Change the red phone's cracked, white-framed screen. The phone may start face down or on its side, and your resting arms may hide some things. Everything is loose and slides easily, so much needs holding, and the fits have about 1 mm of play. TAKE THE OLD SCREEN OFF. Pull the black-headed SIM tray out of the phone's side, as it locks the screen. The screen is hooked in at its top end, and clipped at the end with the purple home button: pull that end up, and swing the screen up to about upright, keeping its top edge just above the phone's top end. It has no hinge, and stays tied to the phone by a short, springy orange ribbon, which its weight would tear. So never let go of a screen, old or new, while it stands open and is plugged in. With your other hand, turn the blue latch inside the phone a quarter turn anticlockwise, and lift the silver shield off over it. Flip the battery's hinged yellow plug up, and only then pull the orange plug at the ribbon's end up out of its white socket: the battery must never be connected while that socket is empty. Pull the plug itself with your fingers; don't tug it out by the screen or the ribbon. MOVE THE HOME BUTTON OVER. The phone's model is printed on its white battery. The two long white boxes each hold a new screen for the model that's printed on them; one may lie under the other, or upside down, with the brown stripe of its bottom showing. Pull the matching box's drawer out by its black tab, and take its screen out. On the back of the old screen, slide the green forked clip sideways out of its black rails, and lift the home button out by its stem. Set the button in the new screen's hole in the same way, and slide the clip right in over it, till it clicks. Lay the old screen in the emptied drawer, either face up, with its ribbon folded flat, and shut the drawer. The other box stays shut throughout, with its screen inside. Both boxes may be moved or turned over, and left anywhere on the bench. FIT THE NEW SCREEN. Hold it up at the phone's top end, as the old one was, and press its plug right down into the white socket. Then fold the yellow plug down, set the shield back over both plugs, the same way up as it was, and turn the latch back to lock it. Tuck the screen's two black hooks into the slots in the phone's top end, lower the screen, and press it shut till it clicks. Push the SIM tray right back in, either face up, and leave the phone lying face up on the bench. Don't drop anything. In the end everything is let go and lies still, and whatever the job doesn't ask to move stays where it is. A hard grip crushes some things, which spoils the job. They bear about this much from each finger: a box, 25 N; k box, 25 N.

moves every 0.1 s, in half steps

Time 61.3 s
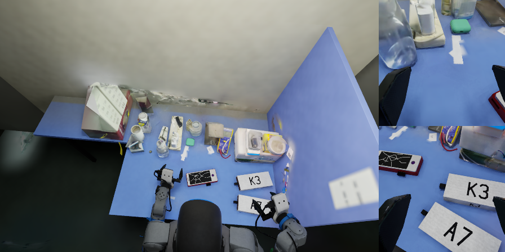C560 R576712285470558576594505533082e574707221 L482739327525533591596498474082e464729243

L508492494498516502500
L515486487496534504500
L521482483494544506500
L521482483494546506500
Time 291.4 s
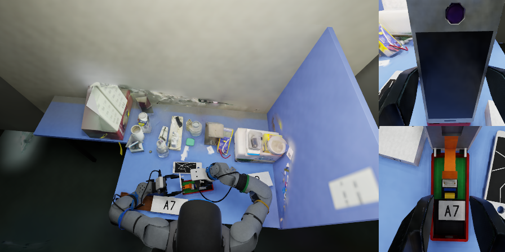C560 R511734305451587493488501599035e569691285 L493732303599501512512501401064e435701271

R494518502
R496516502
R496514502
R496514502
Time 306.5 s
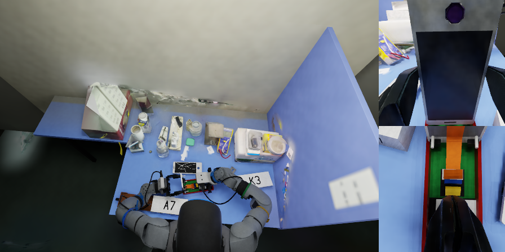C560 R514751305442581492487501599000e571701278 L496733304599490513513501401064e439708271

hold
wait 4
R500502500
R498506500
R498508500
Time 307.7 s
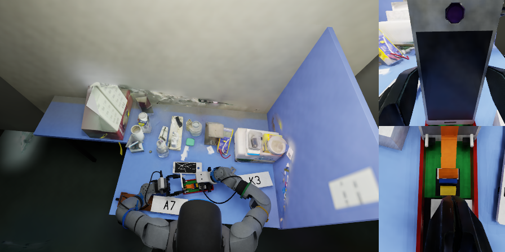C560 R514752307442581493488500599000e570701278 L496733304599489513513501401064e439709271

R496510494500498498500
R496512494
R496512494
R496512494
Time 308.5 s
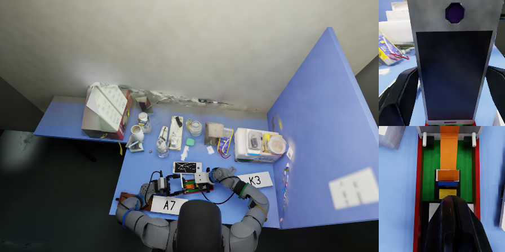C560 R512754307442581494488499599000e569703278 L496733304599489512513501401064e439709271

R494512492
R496508494
R496510492
R496510492
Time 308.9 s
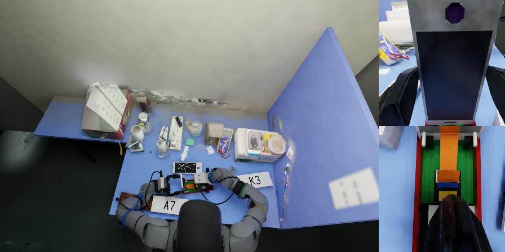C560 R512755306442582494488499599000e568703278 L496733304599489512513501401064e439709271

R496512494
R498512494
R498514492
R498512492
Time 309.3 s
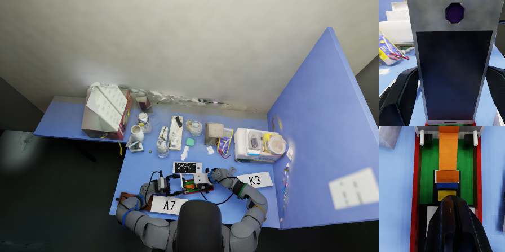C560 R512756307442581494488499599000e568704278 L496733304599489512513501401064e439709271

R498510492
R498508492
R498506492
R500506492
R500506492
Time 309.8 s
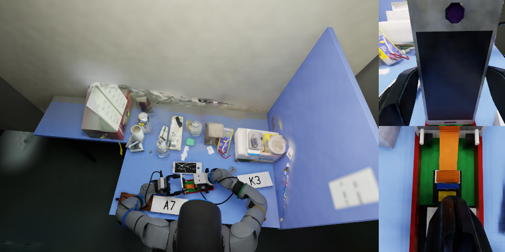C560 R512757306442581494488499599000e568704278 L496733304599489512513501401064e439709271

R500504492
R500504494
R500500500500500500500
R500500500
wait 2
R508476502500504500500
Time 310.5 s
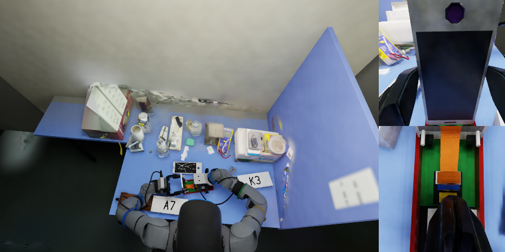C560 R512757306442582494487499599000e568704278 L496733304599489512513501401064e439709271

R516452503500506500500
R522452509500512502540
R519464513500514506540
R523478515502514506540
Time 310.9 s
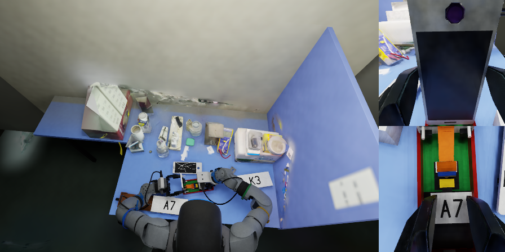C560 R516752307443582497494499600036e572701277 L496733304599489512513501401064e439709271

R527484515502516504524
R527484517502516504511
R523484515502514506500
R527486517502514506500
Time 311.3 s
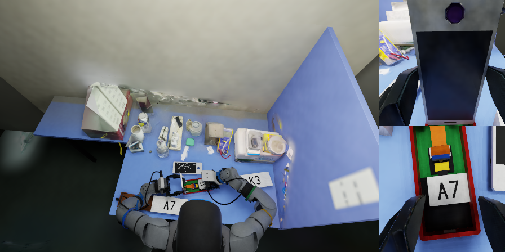C560 R522752308443582502502499600053e575700274 L496733304599489512513501401064e439709271

R527486517502516506500
R527486519502516504500
R529486519502516504500
R531486519502516504500
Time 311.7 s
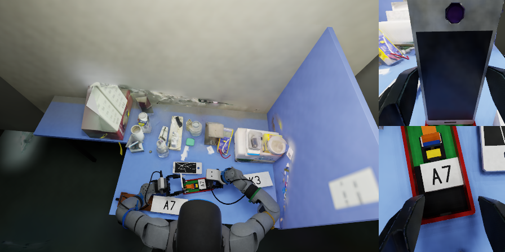C560 R527751310443582507511500599053e577699272 L496733304599489512513501401064e439709271

R529488519502516504500
R527488519504516504500
R529488519504516504500
R533488518504518504500
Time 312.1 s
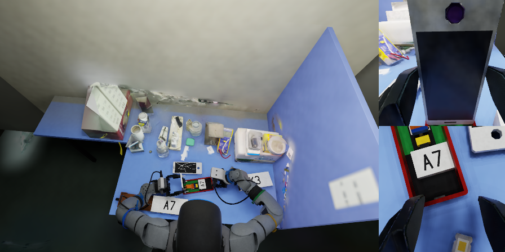C560 R532751311443582512520499598053e579699269 L496733304599489512513501401064e439709271

R533486520502518504500
R533488520502518504500
R529488521504516504500e505502486
R529490519504516504500e505504486
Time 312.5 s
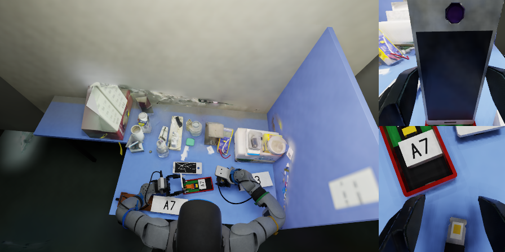C560 R537751313444581517529500596053e581698267 L496733304599489512513501401064e439709271

R533488520504516504500
R537490522504516502500
R539490522504516502500
R537490520504516502500
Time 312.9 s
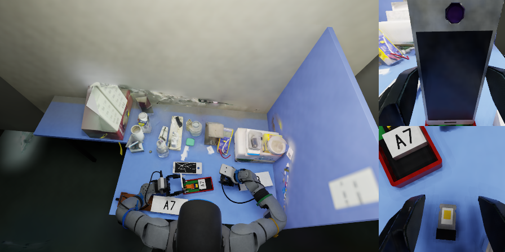C560 R543751315445581522537500593053e582699265 L496733304599489512513501401064e439709271

R533490518504516502500
R533490518504516502500
R533490518504518502500
R535490520504518504500
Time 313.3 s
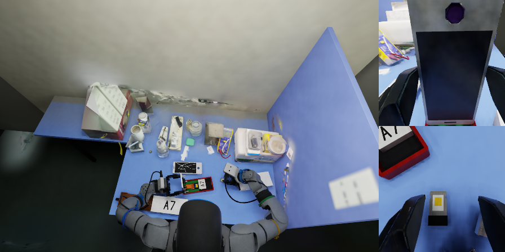C560 R548752317447581526545500589053e582698263 L496733304599489512513501401064e439709271

R535490518504516504500
R533490518504516504500
R531490517504514502500
R525490517504512502500
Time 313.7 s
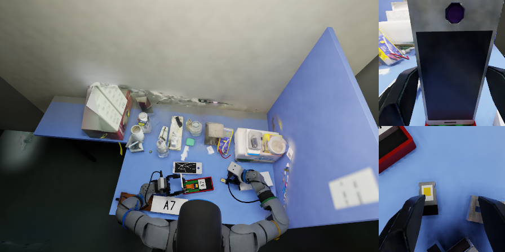C560 R552752318449580531552500586053e583698262 L496733304599489512513501401064e439709271

R525490515504512502500
R523492515504512502500
R523492513504510502500
R521490515504510502500
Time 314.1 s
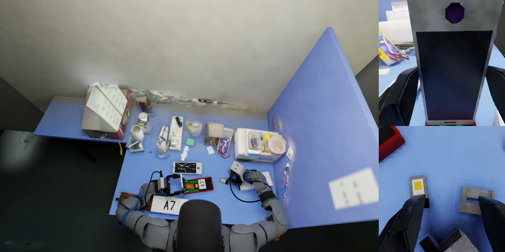C560 R556752319451580533556500583053e583698262 L496733304599489512513501401064e439709271

R519490513504508502500
R517490513502508502500
R517490511502508502500
R515490511504508504500
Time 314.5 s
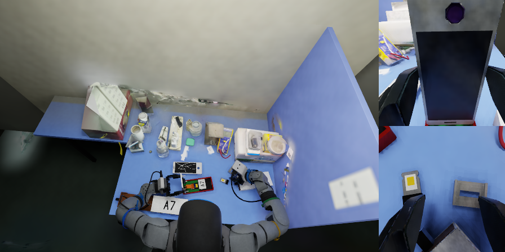C560 R558753320452581535559500581053e583698262 L496733304599489512513501401064e439709271

R511488512504506504500
R513490511504506502500
R511490512504506502500
R511488512504506502500
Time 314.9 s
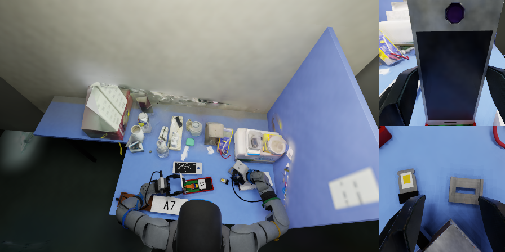C560 R559753320453580536561500579053e583699262 L496733304599489512513501401064e439709271

R511488512504506504500
R511490512504506504500
R513490511504506502500
R510490510504506502500
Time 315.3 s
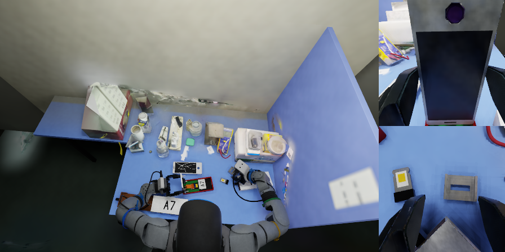C560 R561753321453580537563500578053e583699262 L496733304599489512513501401064e439709271

R510490510502506502500
R512490509502506502500
R510490510502506502500
R505488512504504504500
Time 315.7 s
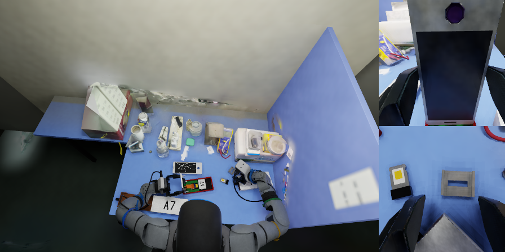C560 R562753321454581538564500577053e583699262 L496733304599489512513501401064e439709271

R503488512504504504500
R502488510504502502500
R500486510
R500486510
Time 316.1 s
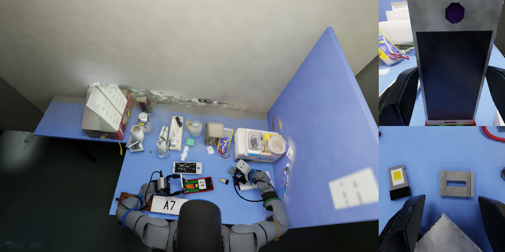C560 R562753321454580538565501576053e583699262 L496733304599489512513501401064e439709271

R502488508
R502492506
R502496504
hold
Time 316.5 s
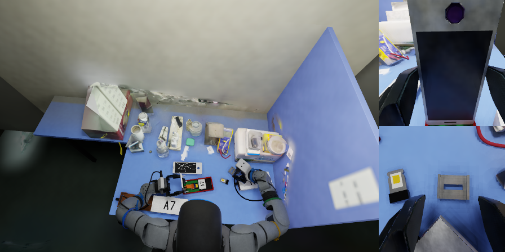C560 R562752322454579540565500576053e583698262 L496733304599489512513501401064e439709271

hold
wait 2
R498504502
R496508504
R494512506
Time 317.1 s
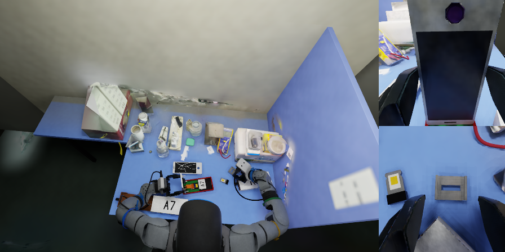C560 R562752323454579540566500576053e583699262 L496733304599489512513501401064e439709271

R492514504
R494516502500500498500
R496514500
R496512500
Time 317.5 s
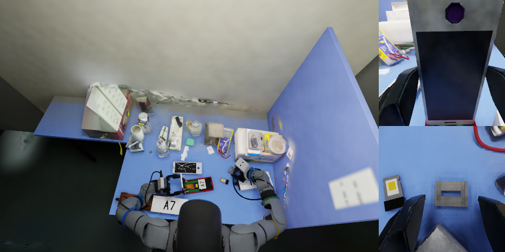C560 R561753324453578541566500575053e582700263 L496733304599489512513501401064e439709271

R496514498
R496514500
R496514500
R496512502
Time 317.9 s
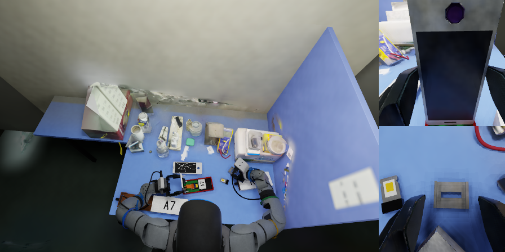C560 R561754325453578541566500575053e581700264 L496733304599489512513501401064e439709271

R496512500
R494512500
R494514500
R494514502
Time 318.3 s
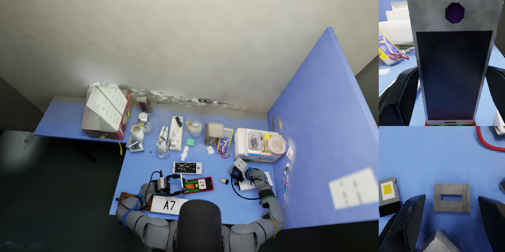C560 R560756325453578541566500575053e581701264 L496733304599489512513501401064e439709271

R496514502
R496512500
R496510498
R498506496
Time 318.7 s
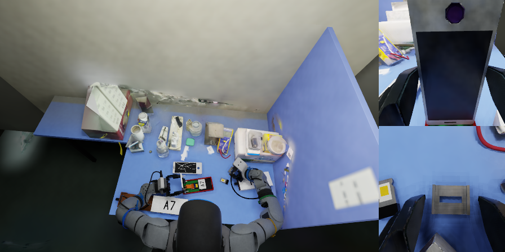C560 R560757326454579541566500575053e580702265 L496733304599489512513501401064e439709271

R498506496
R498504498
R498506498
R498504498
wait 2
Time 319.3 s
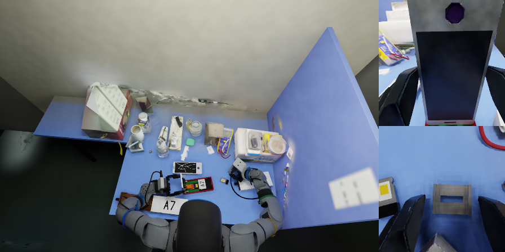C560 R560757325454579540566500575053e580702265 L496733304599489512513501401064e439709271

R498500500500502500478
R498500500500502500478
R498500500500500502487
R502502498500500502494
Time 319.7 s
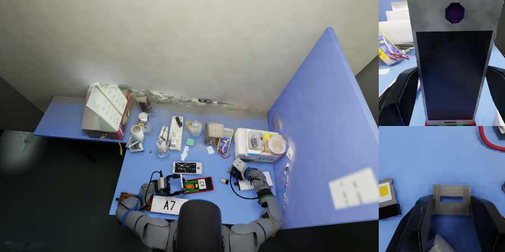C560 R560757326454579541566499575037e580702265 L496733304599489512513501401064e439709271

R502502498500500502494
R500500498500502500494
R500500498500502500504
hold
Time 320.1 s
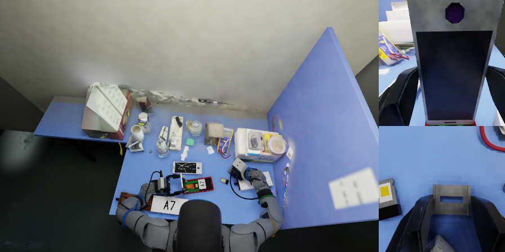C560 R559757326454579541566499575037e580702265 L496733304599489512513501401064e439709271

hold
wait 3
R496470496498498500500
R490440494500494500500
R476446491500490502500
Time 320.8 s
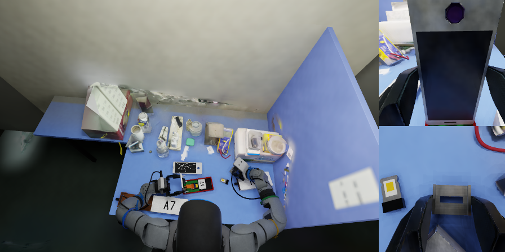C560 R560752324456580540565498576037e582699264 L496733304599489512513501401064e439709271

R460466494502486504500
R456484494500484504500
R462488492502484502500
R464490492502484502500
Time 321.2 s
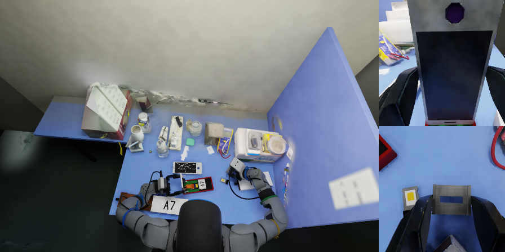C560 R554749323451579536559499581037e582698264 L496733304599489512513501401064e439709271

R463492490502482500500
R476494493500488500500
R474494493500488500500
R472496495502486500500
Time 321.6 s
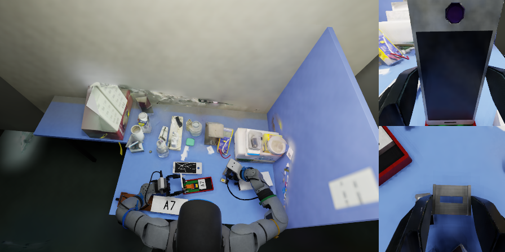C560 R550749321448579532553500585037e582698264 L496733304599489512513501401064e439709271

R464496492502484500500
R462496492502482500500
R461494490502482500500
R463496490502482500500
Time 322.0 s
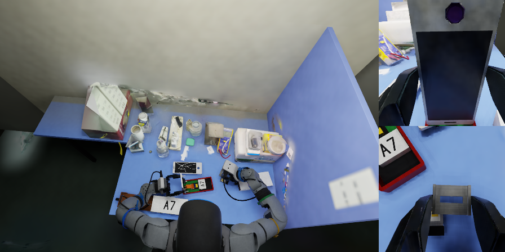C560 R544749319445579528545500589037e582698265 L496733304599489512513501401064e439709271

R461496490502482500500
R460496492502482500500
R461496490502482500500
R461498490502482500500
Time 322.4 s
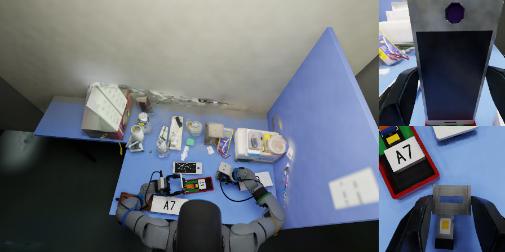C560 R539748317443579523537500593037e581699266 L496733304599489512513501401064e439709271

R461498490502482500500
R461498490502482500500
R463496490502482498500
R463496488502482498500
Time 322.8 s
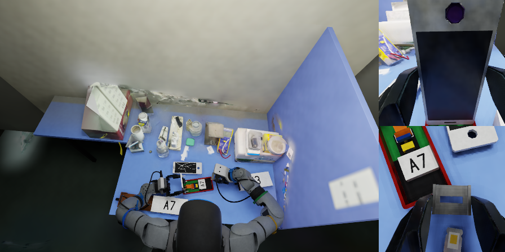C560 R533748315441579517528500596037e580699268 L496733304599489512513501401064e439709271

R461496488502482500500e486512511
R461498488502482500500e486514511
R462496492502482500500
R466496492502484500500
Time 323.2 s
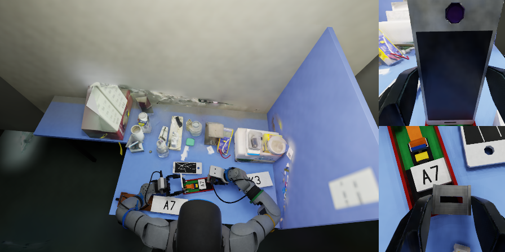C560 R527748312440579512519500598037e578701270 L496733304599489512513501401064e439709271

R463496490502482500500
R463496488502482500500
R461496488502482500500
R461498488502482500500
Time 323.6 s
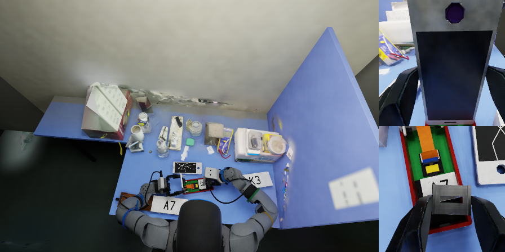C560 R522748310439579506511500599037e576702272 L496733304599489512513501401064e439709271

R461498488502482500500
R463496488502482500500
R465498488502482500500
R467500490502482500500
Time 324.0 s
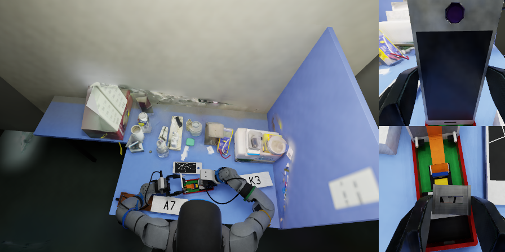C560 R517748308438579501502501600037e573702274 L496733304599489512513501401064e439709271

R470500491502484500500
R472500493502486500500
R474500493502488500500
R476500493502488500500
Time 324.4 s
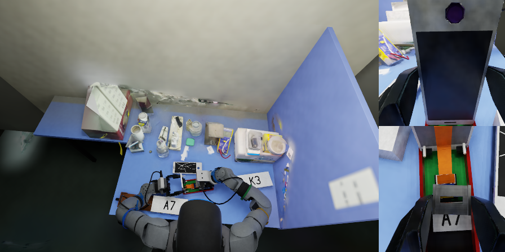C560 R513749306438579496495501600037e571703276 L496733304599489512513501401064e439709271

R478500495502488500500
R480500495504490500500
R480498497504490500500
R482498497504492500500
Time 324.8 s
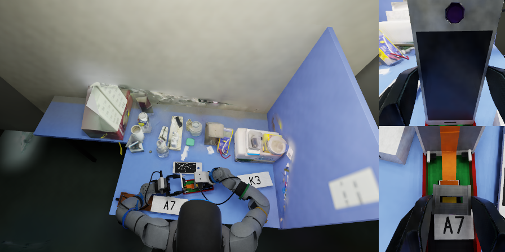C560 R510749305439579494491501600037e570703277 L496733304599489512513501401064e439709271

R484500497502492500500
R490504500
R492506502
R492504500
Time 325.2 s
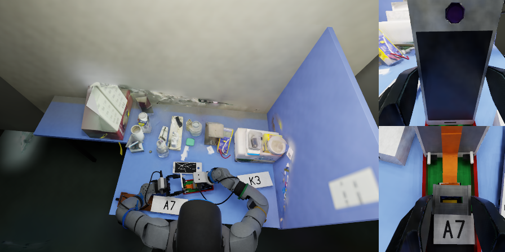C560 R510750305439579493490501599037e569704278 L496733304599489512513501401064e439709271

R492504500
R492504500
R492508498
R492508498
